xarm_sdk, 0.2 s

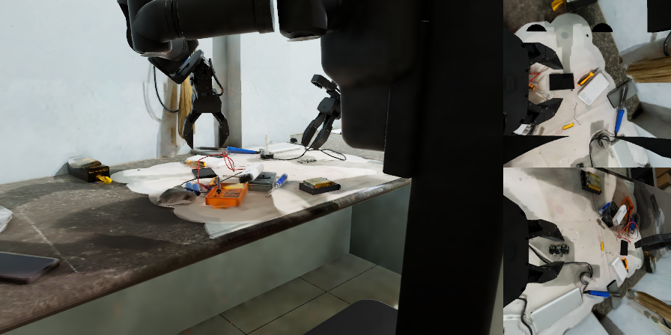R 396 -247 58, 16 53 -83, 96 -29 0, 56. L 489 117 88, 23 -12 -97, -45 -89 0, 78. Camera -558 824 351, 74 -63 -25, -65 -76 0
right.set_servo_cartesian([396.2, -246.9, 57.8, 179.9, -33.7, 73.0])
right.set_gripper_position(444)
left.set_servo_cartesian([489.4, 116.8, 88.3, -179.9, -15.0, -27.1])
left.set_gripper_position(613)

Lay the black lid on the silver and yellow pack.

right.set_servo_cartesian([396.8, -250.1, 55.6, 180.1, -33.4, 72.9])
right.set_gripper_position(437)
left.set_servo_cartesian([493.6, 118.4, 80.3, -179.9, -15.0, -25.1])
left.set_gripper_position(614)
